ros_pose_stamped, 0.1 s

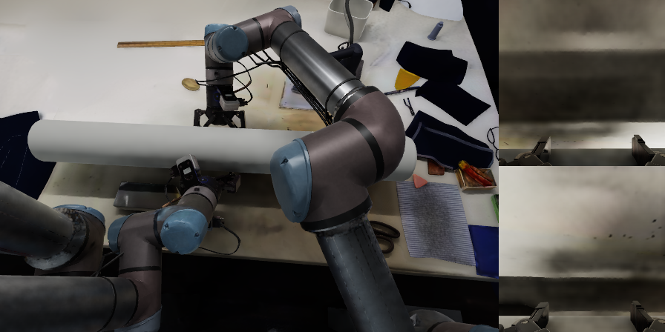R 465 155 59, -73 -1 -68, 1 -100 0, 87. L 377 156 63, 72 2 -70, -1 100 1, 87. Camera 73 -1 773, 42 8 -90, 9 -99 -5
right_pose: {position: {x: 0.4654, y: 0.1548, z: 0.0593}, orientation: {x: 0.918, y: 0.006, z: -0.397, w: 0.002}}
right_gripper: {position: 0.0871}
left_pose: {position: {x: 0.3771, y: 0.1560, z: 0.0625}, orientation: {x: -0.003, y: 0.921, z: 0.007, w: 0.390}}
left_gripper: {position: 0.0871}

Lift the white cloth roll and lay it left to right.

right_pose: {position: {x: 0.4583, y: 0.1572, z: 0.0424}, orientation: {x: 0.916, y: 0.008, z: -0.401, w: 0.003}}
right_gripper: {position: 0.0876}
left_pose: {position: {x: 0.3810, y: 0.1553, z: 0.0444}, orientation: {x: -0.010, y: 0.918, z: 0.006, w: 0.397}}
left_gripper: {position: 0.0876}
